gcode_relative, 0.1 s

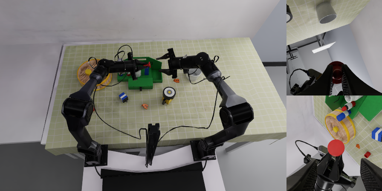R 364 -66 297, 39 75 -53, -64 -19 -74, 54. L 386 14 261, 30 -88 -37, 91 16 37, 10. Camera -196 48 991, 48 -2 -88, -5 -100 0

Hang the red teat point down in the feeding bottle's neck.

T1 G91 G1 X0.5 Y-0.4 Z0.2 A0.0 B0.0 C0.0 S55.0
T2 G91 G1 X0.5 Y0.2 Z-0.6 A0.2 B-0.2 C0.0 S0.0
